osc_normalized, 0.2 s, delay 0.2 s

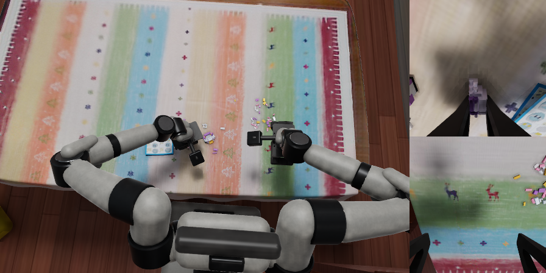R 302 -182 136, 0 0 -100, 100 -1 0, 89. L 339 120 16, -2 1 -100, -46 89 1, 15. Camera -4 39 1221, 29 1 -96, 5 -100 0

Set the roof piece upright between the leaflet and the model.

[0.000, 0.000, 0.000, 0.000, 0.000, 0.000, -0.98, 0.002, -0.002, 0.000, -0.009, -0.002, 0.001, 0.39]
